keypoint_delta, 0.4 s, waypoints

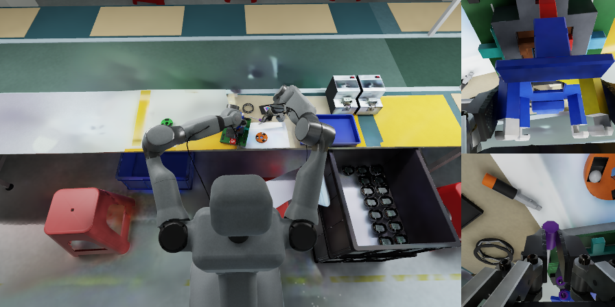R 179 1187 856, -37 91 19, -42 1 -91, 13. L 31 1166 830, 12 83 55, -98 -1 21, 76. Camera 1257, 0 88 47, 100 0 0

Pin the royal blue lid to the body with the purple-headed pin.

R497504512474494477491493499 L501500499515499497484499504
